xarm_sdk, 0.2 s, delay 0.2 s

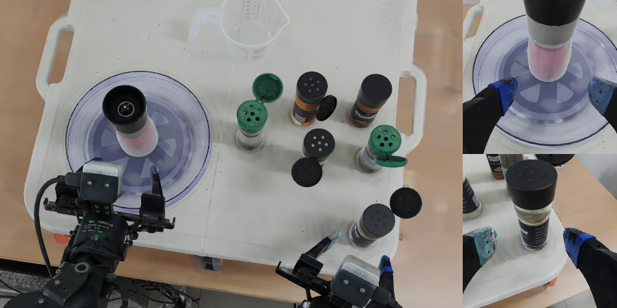R 215 -187 73, 88 -31 -36, -33 -94 0, 61. L 276 135 75, 90 0 -44, 0 -100 0, 68. Camera 58 -42 911, 29 5 -96, 16 -99 0
right.set_servo_cartesian([215.1, -186.7, 73.2, -180.0, -69.2, -19.2])
right.set_gripper_position(552)
left.set_servo_cartesian([275.5, 135.2, 75.0, 179.8, -63.8, 0.4])
left.set_gripper_position(620)

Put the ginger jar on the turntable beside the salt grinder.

right.set_servo_cartesian([248.2, -198.9, 56.0, -180.2, -69.8, -19.2])
right.set_gripper_position(508)
left.set_servo_cartesian([275.4, 135.3, 74.8, 179.7, -63.8, 0.5])
left.set_gripper_position(628)
